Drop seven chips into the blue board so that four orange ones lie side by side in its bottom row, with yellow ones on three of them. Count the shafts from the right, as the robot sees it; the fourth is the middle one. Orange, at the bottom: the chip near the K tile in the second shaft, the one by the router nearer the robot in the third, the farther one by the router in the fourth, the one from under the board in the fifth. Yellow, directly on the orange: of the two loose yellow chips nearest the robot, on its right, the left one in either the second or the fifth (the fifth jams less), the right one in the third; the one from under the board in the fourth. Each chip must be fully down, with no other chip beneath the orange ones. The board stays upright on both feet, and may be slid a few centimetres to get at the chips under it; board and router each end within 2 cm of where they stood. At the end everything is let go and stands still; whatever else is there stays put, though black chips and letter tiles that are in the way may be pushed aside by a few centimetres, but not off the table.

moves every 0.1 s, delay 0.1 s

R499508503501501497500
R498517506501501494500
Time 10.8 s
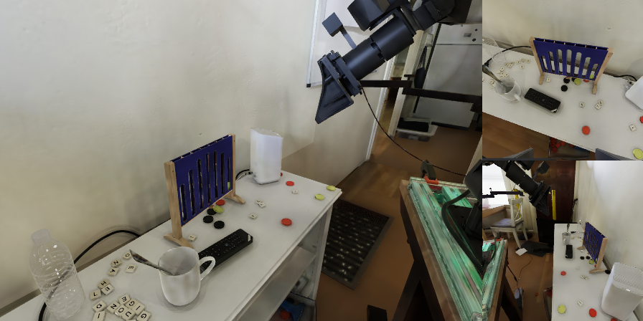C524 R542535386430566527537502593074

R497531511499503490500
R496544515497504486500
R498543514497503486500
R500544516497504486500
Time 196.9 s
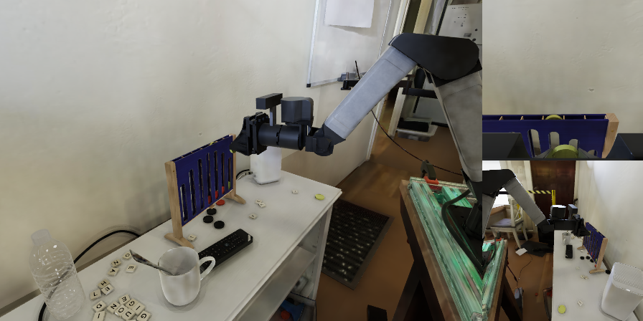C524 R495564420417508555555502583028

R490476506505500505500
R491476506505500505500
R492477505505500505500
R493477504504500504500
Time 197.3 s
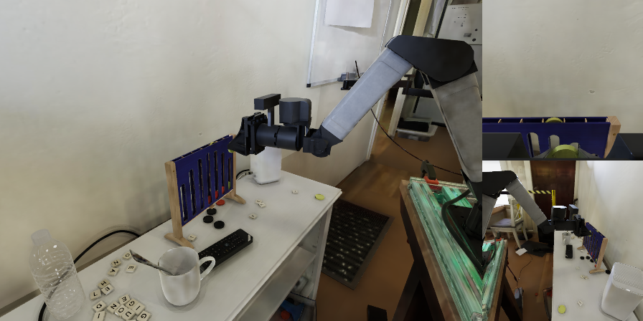C524 R493564421417506555556501583028

R494477504504500504500
R494477504504500504500
R494477504504500504500
R495480503503500503500
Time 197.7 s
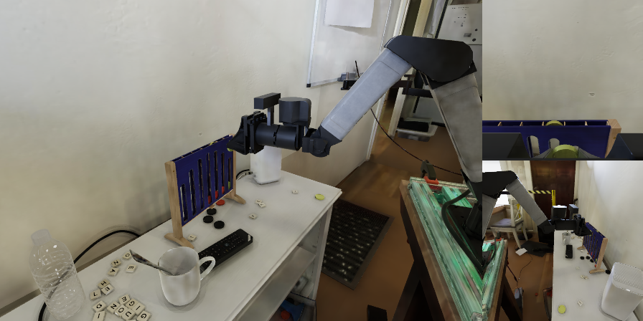C524 R492563421417504555556501583028

R498486502502500502500
R499490501
R500493501
R500493501
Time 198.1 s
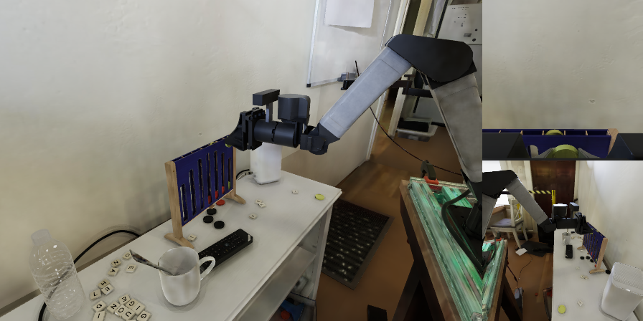C524 R491561422417502555556500583028

R500494500
R501494500
R501494500
R501494500
R500495500
R500496500
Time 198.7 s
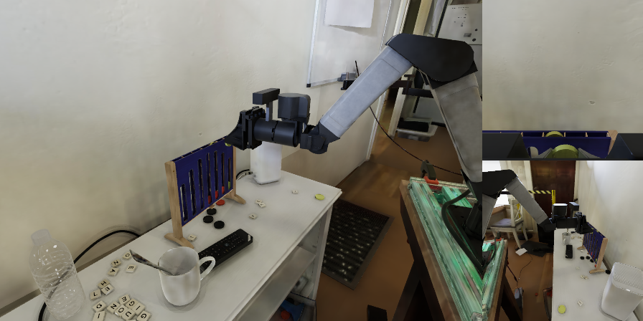C524 R491560422417502555556500583028

hold
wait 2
R496496501
R491493502501500501500
R485491504
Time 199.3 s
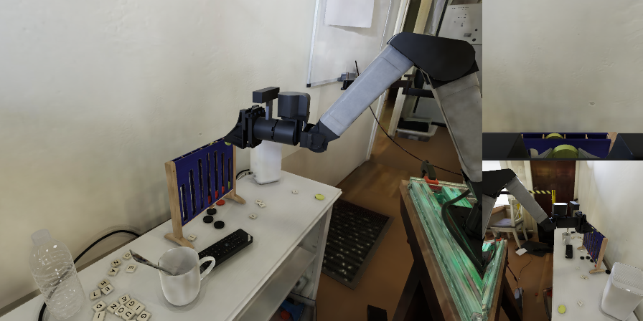C524 R491559422417502555556500583028

R482494504501500502500
R487504502
R488517501
R488528500499500496500
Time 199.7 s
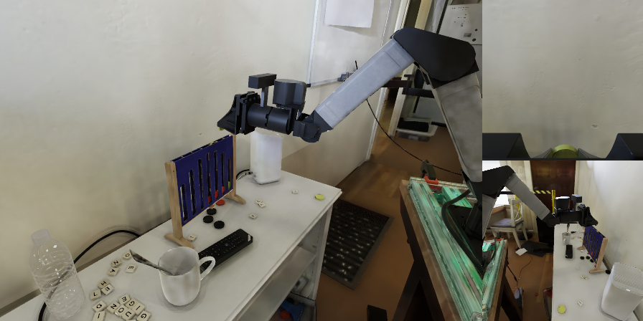C524 R486549424417494555555501583028

R487529501499500496500
R490531501499500496500
R491529501499501496500
R490528502499501496500
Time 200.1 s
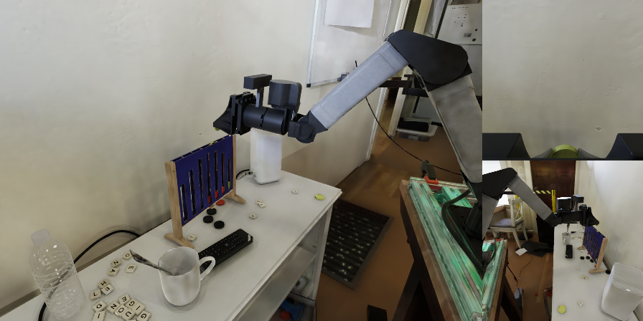C524 R484549424417494555555501584028

R490527501499501496500
R492529501499501496500
R493531501498501496500
R494532501498501495500
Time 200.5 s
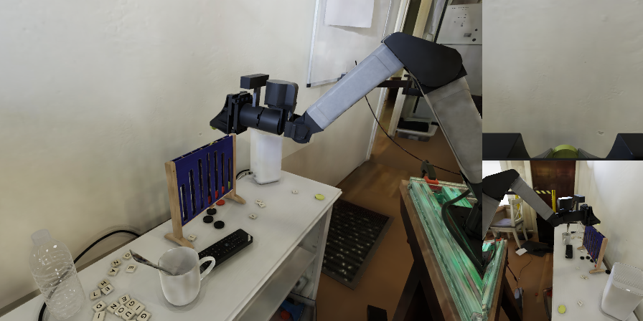C524 R481549425417492555555501584028

R495530501498501495500
R496529500498501496500
R497529500498500496500
R497530500498500495500
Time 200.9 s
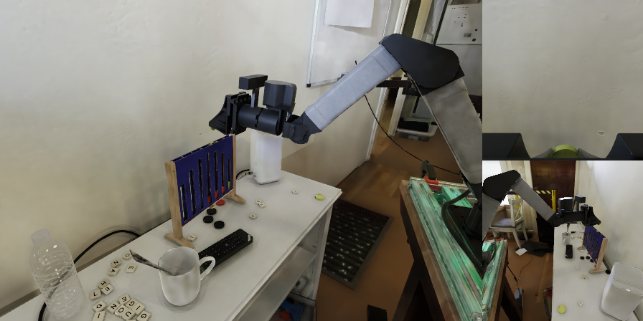C524 R481549425417492555555501583028

R497530500498500495500
R498526500499500496500
R499515499
R500504499
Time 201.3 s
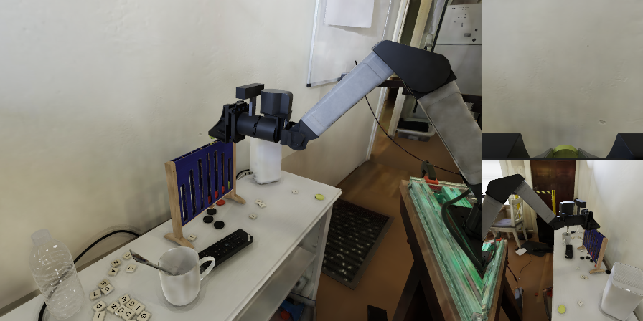C524 R480556425417497555555501583028

hold
hold
hold
hold
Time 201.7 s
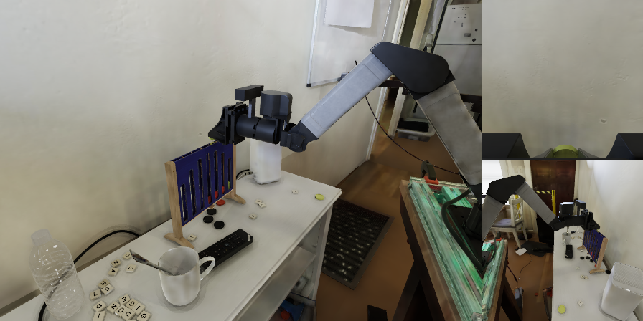C524 R480557425417496555555500583028

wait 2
R501503500
R501505500
R500508500499500498500
R500511500498500498500
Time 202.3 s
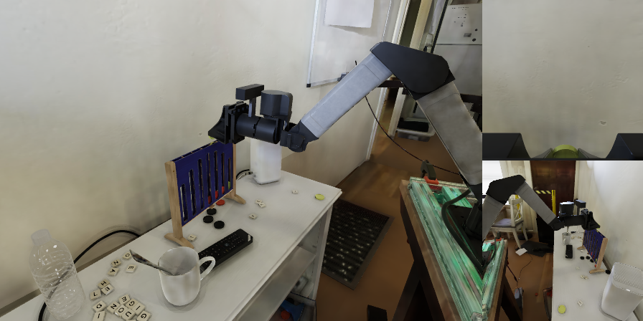C524 R480556425417495555555500583028

R500513500498500497500
R500515500498500497500
R500516500498500497500
R500516500498500497500
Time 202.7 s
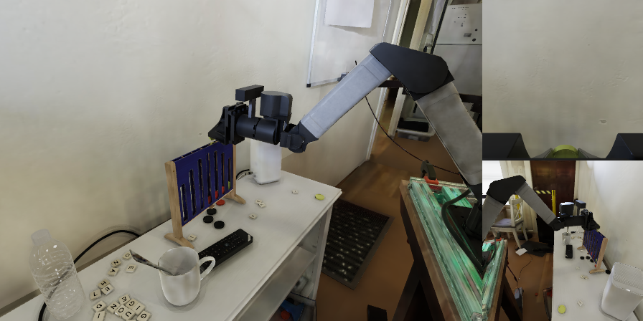C524 R480557425417496555555500583028

R501515500498500497500
R501515500498500497500
R501514500498500497500
R501515500498500497500
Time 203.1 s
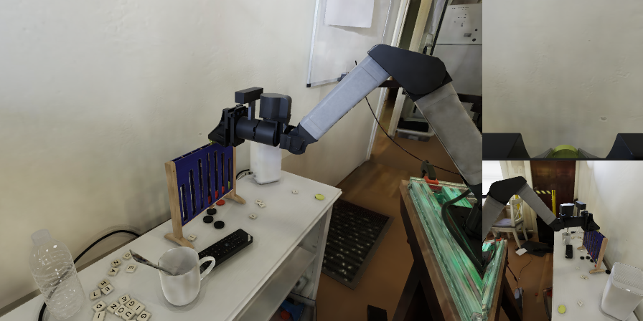C524 R480558425417497555555500583028

R501515500498500497500
R501515500498500497500
R501515500498500497500
R501515500498500497500
R500515500498500497500
R500514500498500497500
R501514500498500497500
R501514500498500497500
R501514500498500497500
R501516500498500497500
R501519500498500497500
R501522500497500496500
R501525499497500495500
R502528499496500494500
R502531499496500494500
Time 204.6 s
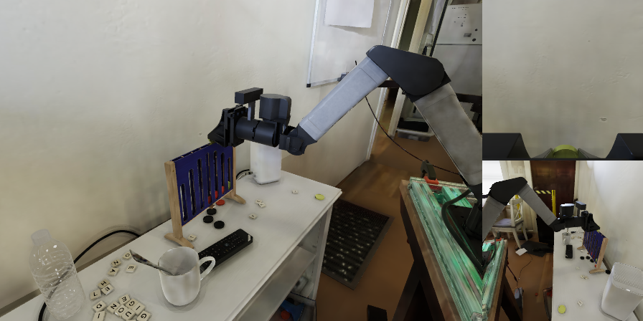C524 R479558425417496555555500583028

R503534499496500493500
R503537498496500493500
R504539498495500492500
R504539498495500492500
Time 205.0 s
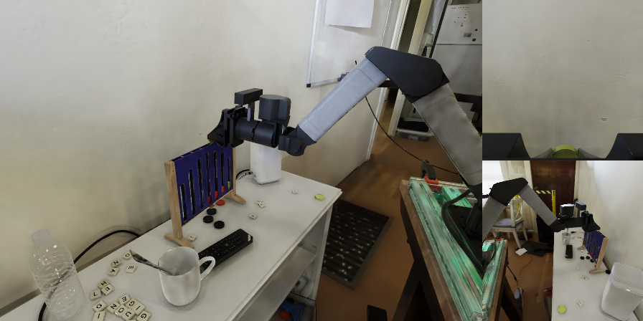C524 R479559425417495555555501583028

R504537497495500492500
R504537497495500492500
R504537497495500492500
R504537497495500492500
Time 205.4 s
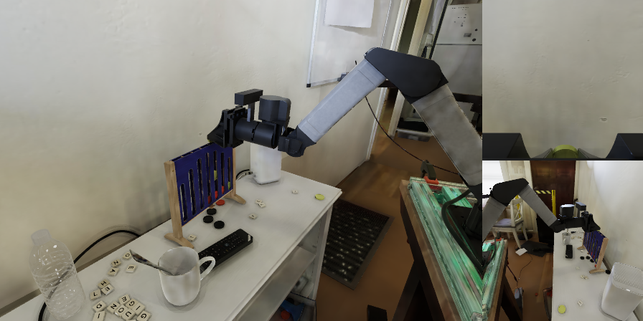C524 R479559425417495556556501583028

R504537497495500492500
R505537497496499492500
R504537497496499492500
R505538497495499491500
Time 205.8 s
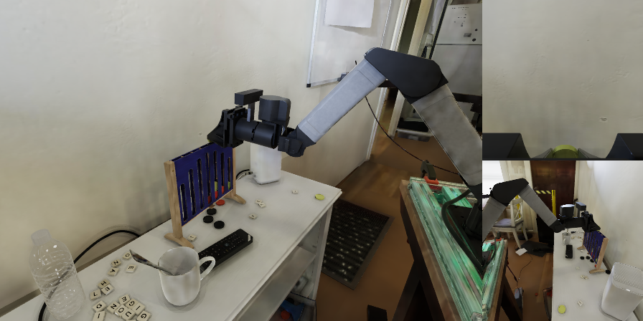C524 R479559425417495556556501583028

R505538497495499491500
R504537497496499492500
R505538497496499491500
R505540496495499491500
R506541496495499491500
R506541496495499491500
R507543495495499490500
R508544495495499490500
R508544495495499490500
R509546495495499490500
R509547494495499490500
R509548494494499489500
R509548495494499489500
R508547494495499490500
R508546495494499490500
R509548495494499489500
R508547494494499489500
R508547494494499489500
R508546495494499489500
R509547495494499489500
R508546495495499490500
R508546494494499489500
R508547495494499489500
R508546495494499489500
R508546494494499489500
R508546495495499489500
R508539495495499491500
R507532496496499492500
R506525496497499493500
R505518497497500494500
R504511497498500495500
R503503498499500496500
R504497498499500497500
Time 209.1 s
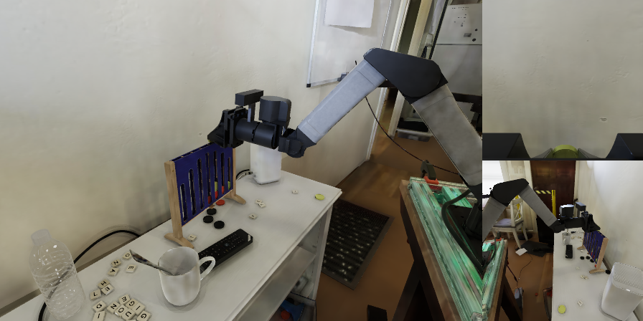C524 R479559425417494556556501583028

R504491498500500498500
R503489498
R503489498
R503489498
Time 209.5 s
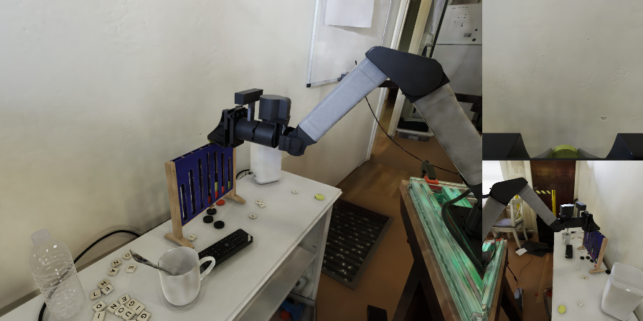C524 R479559425417496556556501583028

R503490498
R503490498
R503490498
R502487499
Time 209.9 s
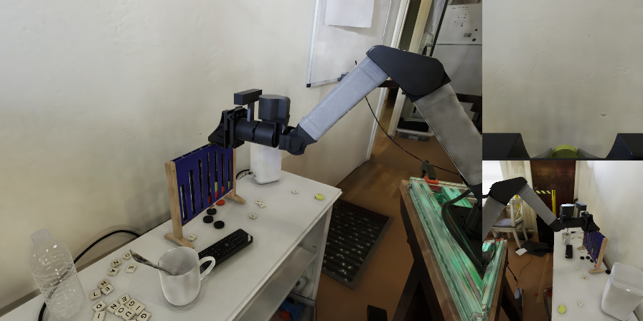C524 R480561425417500556556500583028

R501480500502500504500
R501480500502500504500
R501480500502500504500
R500482500502500504500
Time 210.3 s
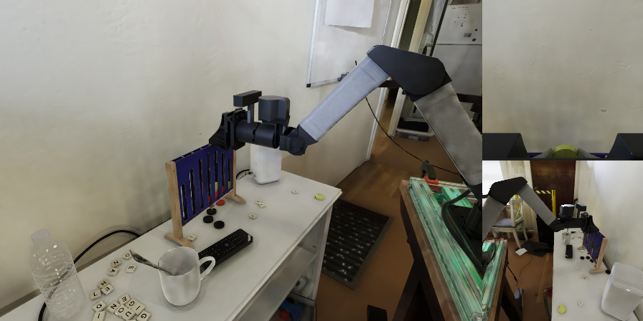C524 R480561425417501556556500583028

R500486500502500504500
R500494500
hold
R500504500
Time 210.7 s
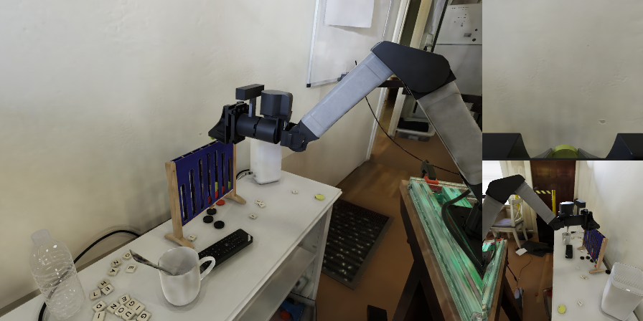C524 R480556425417496556556500583028

R500503500
R500503500
R500502500
R500503500
R499502500
R499503500
R499502500
R500502500
R500502500
R499503500
R500503500
R500502500
R500502500
R500502500
R497502497499500499500
R495501493
R492501489499500498500
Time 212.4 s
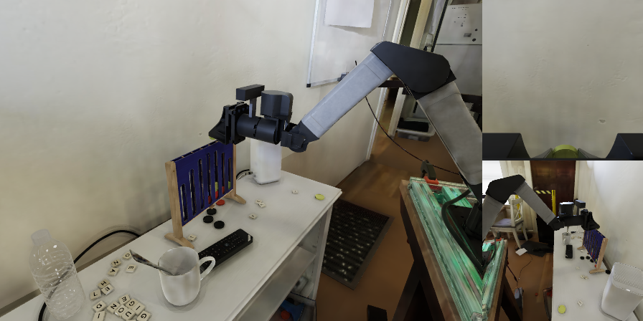C524 R480556425417496556556500583028

R490500488
R491497491
R491495495499500500500
R491495497
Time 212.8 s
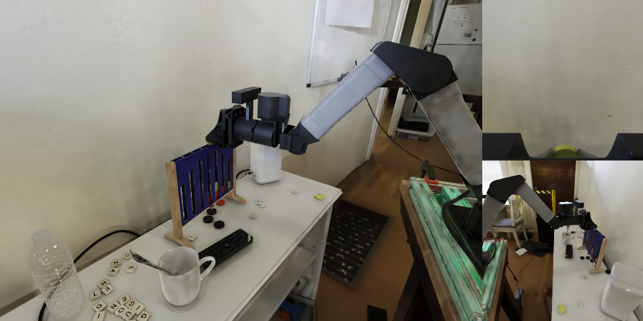C524 R478558420416499555555500584028

R491494496
R491494497
R491496497
R492498497
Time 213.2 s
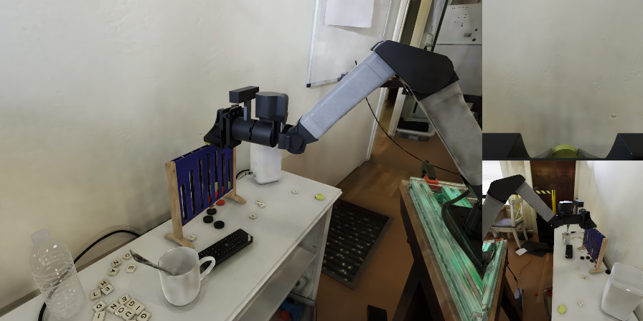C524 R477557418416499555555500584028

R492499498499501500500
R493501498
R493500500
R494500501
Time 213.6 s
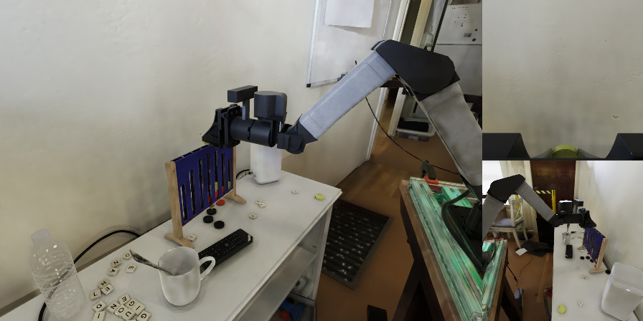C524 R477557417417500555555500583028

R494500502
R495501502
R496502501
R497503500
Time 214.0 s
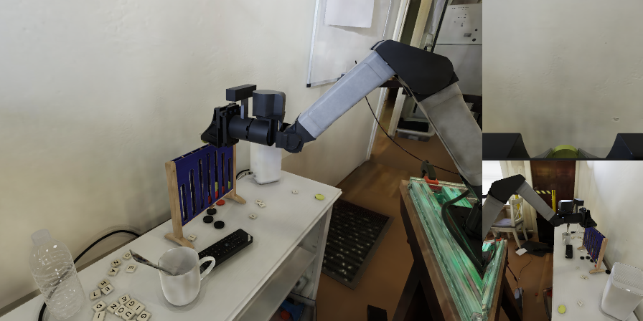C524 R476556418417499556556500583028

R498503500
hold
hold
hold
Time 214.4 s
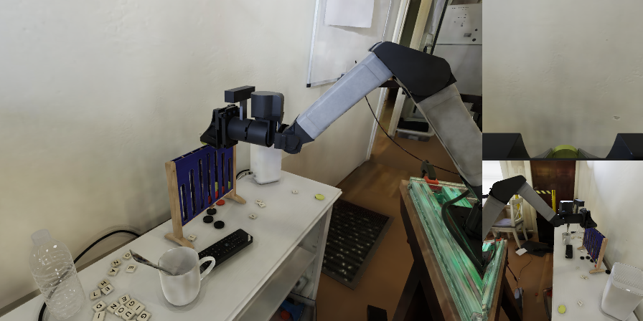C524 R475557418417500556556500583028

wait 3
R500502500
R500504500500500499500
R500506500
R500507500499500499500
R500508500
R500507500
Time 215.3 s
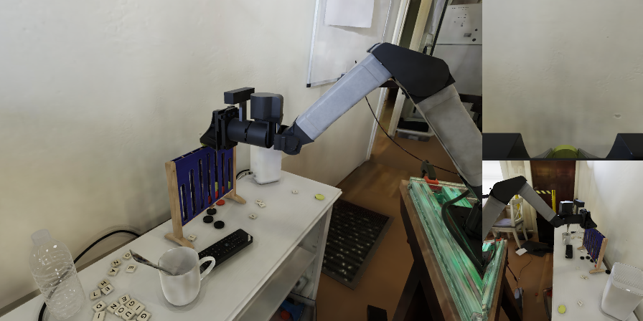C524 R475559418417501556556500583028

R500505500500500499500
R500503500
hold
hold
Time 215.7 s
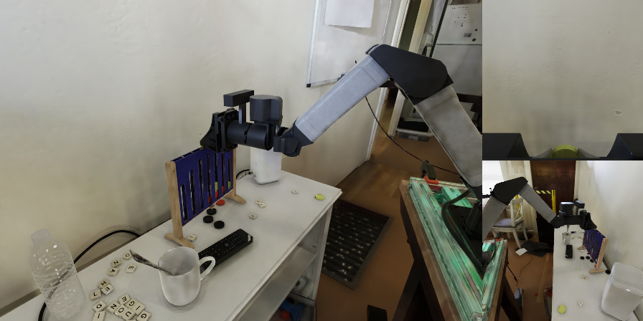C524 R475560418417502556556500583028

hold
hold
hold
R499500501
R498500501
R498500502
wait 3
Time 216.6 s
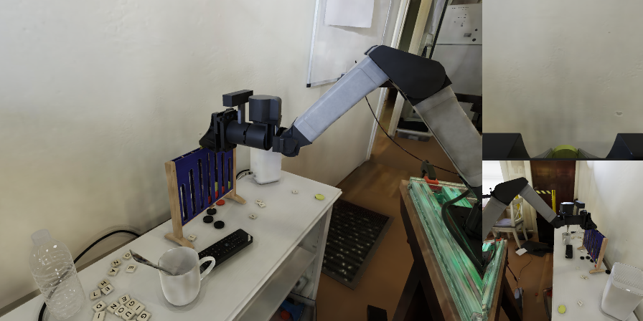C524 R474560418417501556556500583028

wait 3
R500501501500500499518
R500501500500500499518
R500499501500500500511
R500499500
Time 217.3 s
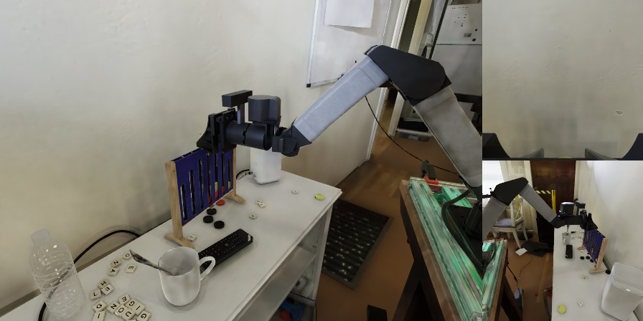C524 R474561418417502556556500583049

hold
hold
hold
R501496500
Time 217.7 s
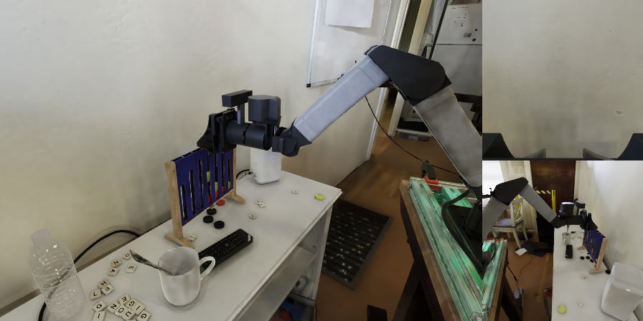C524 R474560418417502556556500583044

R501493501
R501488501
R500482500
R500474500
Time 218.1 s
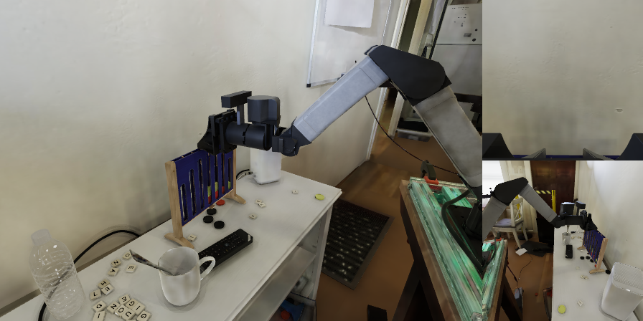C524 R474562418417504556556500583044

R501466500501500503500
R504461498501500504500
R507455496502500505500
R513453493502500506500
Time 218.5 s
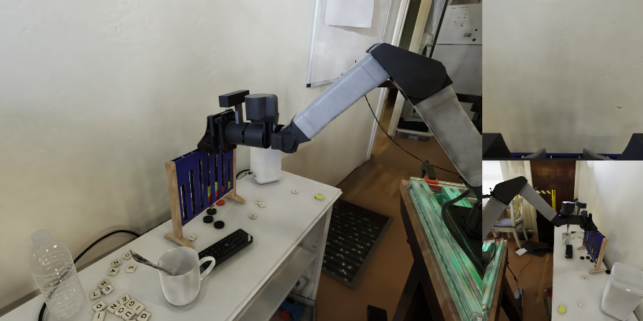C524 R474562418417508556556499583045

R518456489502500506500
R528471482501500504500
R534485478
R538497476
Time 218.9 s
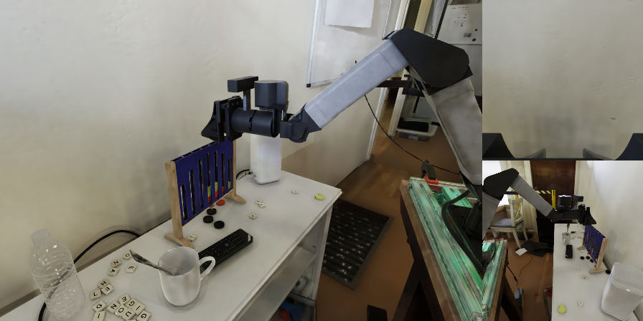C524 R479553415417503555556500583045

R540502477
R537500481
R534507487
R531513491500502502500
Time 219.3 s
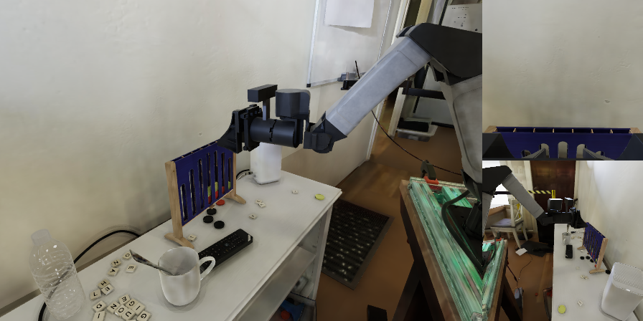C524 R490557409417504555555500583045

R530520493
R525527498500502500494
R519533502500502500494
R516543506499502498500
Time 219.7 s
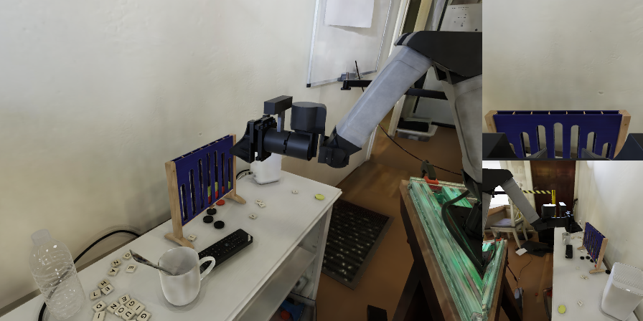C524 R496562407417501556556501583041

R514556508498502495500
R513556511498503495500
R511550513498503496500
R508546514498502497493
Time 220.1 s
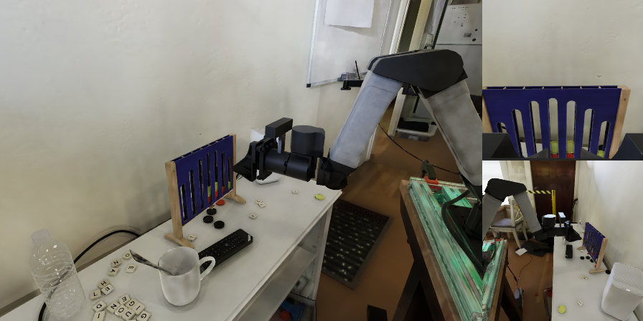C524 R498575408418500557557501582039

R504542515499502499493
R500537516
R497535516
R496535515499501500500
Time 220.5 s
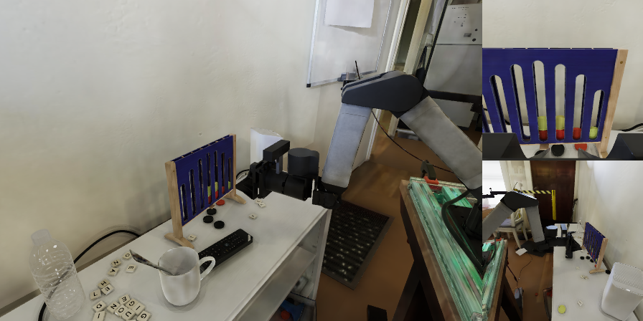C524 R499593413420504560560500580032

R495534514
R494534514500500501496
R493534515
R496525512
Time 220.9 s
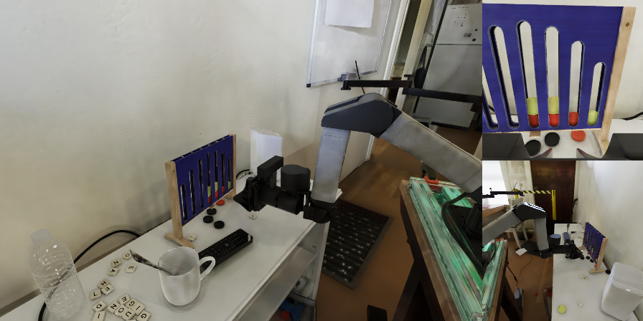C524 R497606418421505561561499579027

R494521511
R489517512
R491510509
R492511510
